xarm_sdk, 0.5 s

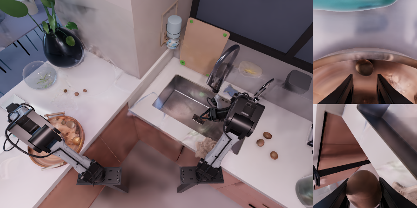R 300 -300 45, 13 74 -66, 15 -67 -73, 40. L 233 585 28, 9 15 -98, 84 -55 -1, 33. Camera -135 -20 968, 49 -1 -87, -1 -100 1
right.set_servo_cartesian([300.1, -300.0, 44.6, -132.2, -11.4, 0.2])
right.set_gripper_position(345)
left.set_servo_cartesian([233.4, 585.2, 28.4, -179.7, -10.1, 56.6])
left.set_gripper_position(285)

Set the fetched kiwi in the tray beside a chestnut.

right.set_servo_cartesian([333.7, -237.1, 66.1, -121.5, -12.8, -8.1])
right.set_gripper_position(303)
left.set_servo_cartesian([248.5, 533.6, 101.1, -180.3, -7.8, 57.3])
left.set_gripper_position(337)
